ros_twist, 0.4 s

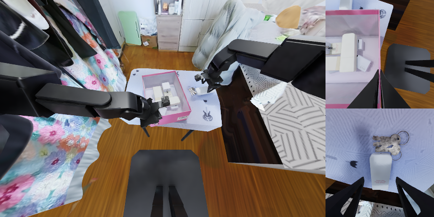R 616 -248 46, 0 1 -100, 97 23 0, 73. L 386 37 95, 11 -55 -82, -98 -19 -1, 2. Base. Camera 220 24 472, 49 0 -87, 0 -100 0

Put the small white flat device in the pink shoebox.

right_twist: {linear: {x: 0.009, y: -0.002, z: -0.008}, angular: {x: -0.01, y: -0.03, z: 0.02}}
right_gripper: {position: 0.073}
left_twist: {linear: {x: 0.000, y: 0.000, z: 0.000}, angular: {x: 0.00, y: 0.00, z: 0.00}}
left_gripper: {position: 0.000}
cmd_vel: {linear: {x: 0.000, y: 0.000}, angular: {z: 0.000}}
